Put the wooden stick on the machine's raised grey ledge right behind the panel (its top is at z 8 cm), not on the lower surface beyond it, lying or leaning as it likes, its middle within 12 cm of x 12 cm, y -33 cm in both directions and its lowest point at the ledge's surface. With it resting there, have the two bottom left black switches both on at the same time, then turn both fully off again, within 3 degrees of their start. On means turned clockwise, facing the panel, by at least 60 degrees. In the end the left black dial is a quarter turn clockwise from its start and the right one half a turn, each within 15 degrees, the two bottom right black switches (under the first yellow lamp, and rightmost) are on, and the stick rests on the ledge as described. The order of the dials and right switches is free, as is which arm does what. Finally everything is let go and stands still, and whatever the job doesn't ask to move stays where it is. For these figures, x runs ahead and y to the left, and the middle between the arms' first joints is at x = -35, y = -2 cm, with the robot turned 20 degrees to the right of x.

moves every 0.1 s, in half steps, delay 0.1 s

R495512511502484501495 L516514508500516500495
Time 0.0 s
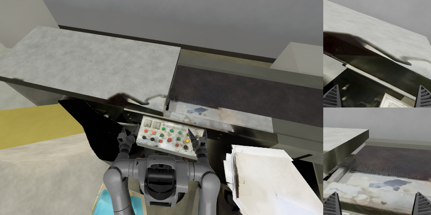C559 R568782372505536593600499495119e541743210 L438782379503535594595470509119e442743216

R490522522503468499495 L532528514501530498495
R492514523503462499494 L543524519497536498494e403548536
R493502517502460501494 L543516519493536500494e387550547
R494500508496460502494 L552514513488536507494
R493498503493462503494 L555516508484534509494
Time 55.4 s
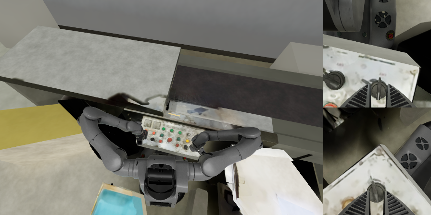C559 R570836345511598514420517443022e623703313 L456833372502599515400502502024e404680354

R504500501 Le491508496
R503500502
R503500502
R503500502
hold
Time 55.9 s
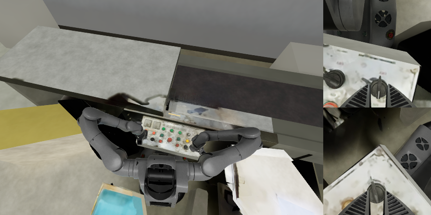C559 R570837345511598514420518443022e623703313 L456833373503599515400502502024e403681353

hold
hold
hold
R500500500502506501487 L500500500498488499485
R500500500502512501487 L500500500498476496485
R497500498502522504495 L498500499499458494495
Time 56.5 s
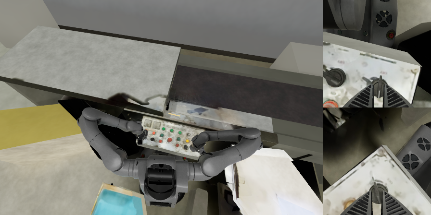C559 R571837346512598515419518444012e623704312 L456833373502599515400503497011e402682353

R498500499504530505500e510522463 L499500497498446492500
R500502500504540508500e511528455 L501502496498442489500
R499502497504548508500 L502502494499442490500
R498502499504550508500 L502502494498448492500
R499502497506550506500 L502502494498452492500e477540487
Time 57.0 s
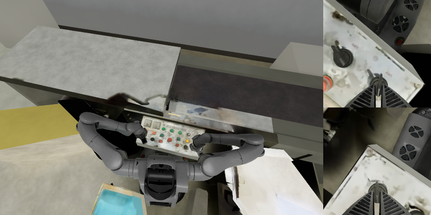C559 R571837346512598514405516472009e625709304 L455833373502599516413510452009e396689350

R498500499507550507500 L502502494498456492500e479538488
R498500499506550509500 L501504491498460492500
R498502496504550508500 L500504493497462493500
R499502494504550508500e501506477 L502504494499464494500
R499502494504550508500 L502504494499468494500
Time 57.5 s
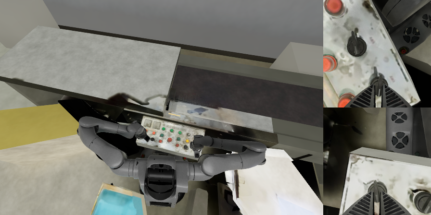C559 R571837346512598514402510515009e626713295 L455833373502599516437514424010e392696348

R499498502507548507500 L502504494499470494500
R499498502506542506500 L499502494499472494500
R497500498503536507500 L499502494498474496500
R497500498502526504500 L499504494499476497500
R498500496502520504500 L499504494499480497500
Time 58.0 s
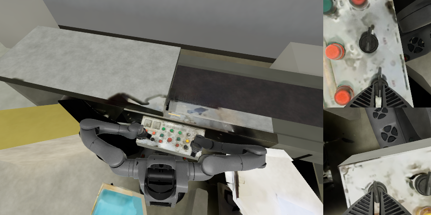C559 R572837346513598514413504550009e626715291 L456833372503599516461516409010e391702347

R498502496501510503500 L499504494499482497500
R497502498e503484514 L499502494499480497500
Re501480520 L499502494499480497500
R502494511 L499504494499482497500
R501496506 L498504496499490497500
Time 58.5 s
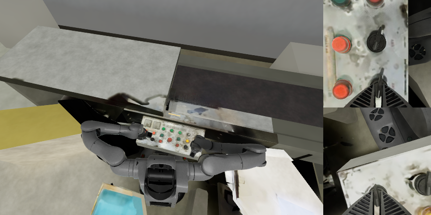C559 R571837345512598514415503553010e626714293 L456833372503599516477516404010e390706346

L499502497
R500500500500502500514
R500500500500502500514
R498500499500500500508
hold
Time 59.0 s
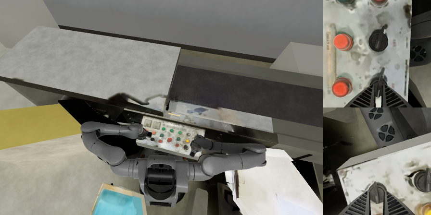C559 R571837346513598514416503554022e626713293 L456833372503599516478516404010e389707345

hold
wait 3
L498500499500500500514
L498500499500500500514
L500500500500500500508
hold
